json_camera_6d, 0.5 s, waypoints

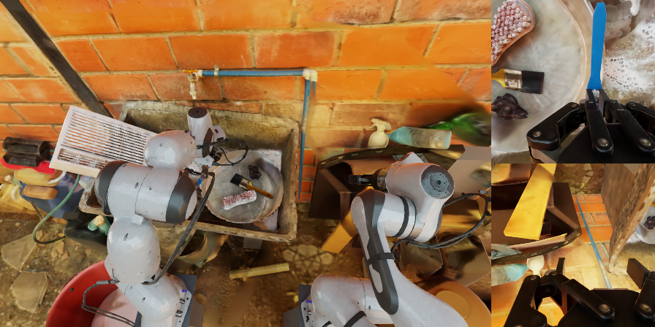R 398 58 897, 1 6 100, -100 -9 2, 89. L -168 -7 1249, 0 51 86, -93 -31 18, 13. Camera 1187, 2 -53 -85
{"right": {"position": [0.398, 0.058, 0.897], "rotation": [-0.087, 0.995, -0.055, -0.996, -0.086, 0.017], "gripper": 0.089}, "left": {"position": [-0.168, -0.007, 1.249], "rotation": [-0.360, 0.802, -0.477, -0.933, -0.309, 0.184], "gripper": 0.013}}

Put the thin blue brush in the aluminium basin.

{"right": {"position": [0.398, 0.058, 0.897], "rotation": [-0.087, 0.995, -0.055, -0.996, -0.086, 0.018], "gripper": 0.089}, "left": {"position": [-0.118, 0.054, 1.264], "rotation": [-0.176, 0.833, -0.524, -0.984, -0.161, 0.075], "gripper": 0.000}}
